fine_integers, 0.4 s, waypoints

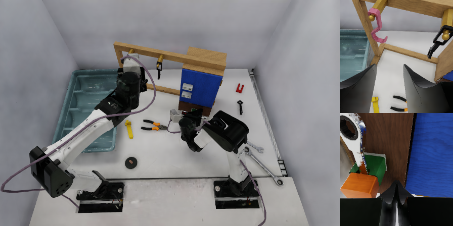R 384 -171 84, 95 -25 -16, 16 -3 99, 0. L 379 135 344, 98 5 -20, 5 -100 0, 44. Camera -167 10 942, 53 -2 -85, -2 -100 1
38380,-17055,8434,14421,11271,9380,0,37929,13479,34410,-24075,-563,-19649,4401

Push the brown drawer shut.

38781,-17661,8435,14617,10870,9303,0,37600,13400,35868,-24036,-524,-20079,4465
